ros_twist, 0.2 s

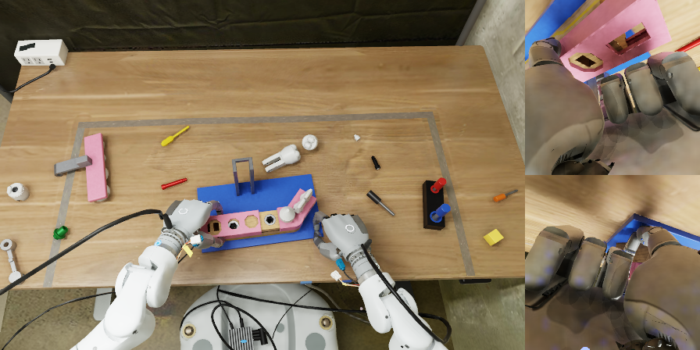R 418 -149 15, 28 29 -91, -95 22 -23, 0, tips -54 -162 219, -53 -166 221, -31 -146 129, -10 -149 126, 9 -156 117. L 425 90 55, 2 -25 -97, 100 7 0, 52, tips -56 134 220, -57 201 221, -20 149 122, 1 151 118, 20 157 110. Camera 107 0 1036, 42 -2 -91, -6 -100 0

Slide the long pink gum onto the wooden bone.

right_twist: {linear: {x: 0.000, y: 0.002, z: 0.005}, angular: {x: 0.03, y: 0.01, z: 0.02}}
right_gripper: {position: 0.000}
right_thumb: {thumb_x: 0.000, thumb_y: 0.000, thumb_z: 0.000}
right_index: {index_x: 0.000, index_y: 0.000, index_z: 0.000}
right_middle: {middle_x: 0.000, middle_y: 0.000, middle_z: 0.000}
right_ring: {ring_x: 0.000, ring_y: 0.000, ring_z: 0.000}
right_little: {little_x: 0.000, little_y: 0.000, little_z: 0.000}
left_twist: {linear: {x: -0.001, y: -0.032, z: 0.000}, angular: {x: 0.00, y: 0.00, z: 0.00}}
left_gripper: {position: 0.007}
left_thumb: {thumb_x: 0.000, thumb_y: 0.000, thumb_z: 0.000}
left_index: {index_x: 0.000, index_y: 0.000, index_z: 0.000}
left_middle: {middle_x: 0.000, middle_y: 0.000, middle_z: 0.000}
left_ring: {ring_x: 0.000, ring_y: 0.000, ring_z: 0.000}
left_little: {little_x: 0.000, little_y: 0.000, little_z: 0.000}
